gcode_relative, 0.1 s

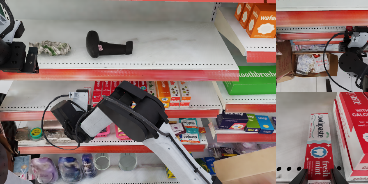R 413 155 18, 93 0 -37, 0 -100 0, 23. L 275 276 315, 50 1 -87, -2 -100 -2, 97. Camera -223 -16 702, 72 -4 -69, -4 -100 2

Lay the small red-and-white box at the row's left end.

T1 G91 G1 X0.0 Y0.0 Z0.0 A0.0 B0.0 C0.0 S18.2
T2 G91 G1 X0.0 Y0.0 Z0.0 A0.0 B0.0 C0.0 S98.2
